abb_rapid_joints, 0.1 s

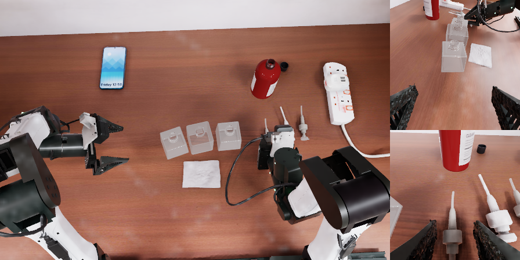R joints 16 109 13 69 13 6, 347 -192 31, 89 1 -45, 2 -100 1, 41. L joints 21 115 69 -69 62 113, 315 215 105, 15 -90 -42, -97 -20 9, 86. Camera 12 24 899, 39 0 -92, -3 -100 -1
T_ROB_R: MoveAbsJ [15.7,108.9,12.6,68.8,13.1,5.8], vmax, fine, tool0;
T_ROB_R: g_MoveTo 41.0;
T_ROB_L: MoveAbsJ [21.3,115.4,68.7,-69.0,62.5,112.5], vmax, fine, tool0;
T_ROB_L: g_MoveTo 86.3;

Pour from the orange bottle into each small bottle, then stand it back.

T_ROB_R: MoveAbsJ [11.8,104.1,16.4,69.1,8.2,2.7], vmax, fine, tool0;
T_ROB_R: g_MoveTo 60.7;
T_ROB_L: MoveAbsJ [22.0,112.5,69.5,-68.5,63.4,113.1], vmax, fine, tool0;
T_ROB_L: g_MoveTo 86.7;
